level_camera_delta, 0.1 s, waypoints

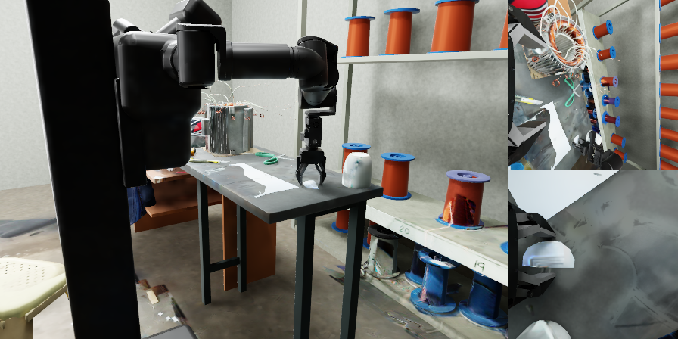R 199 379 1228, 0 100 0, 100 0 3, 62. L -266 8 1600, 82 55 14, 17 0 -99, 107. Camera 388, 0 26 97, 100 0 0

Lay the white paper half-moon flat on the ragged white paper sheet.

R500504500500500501499
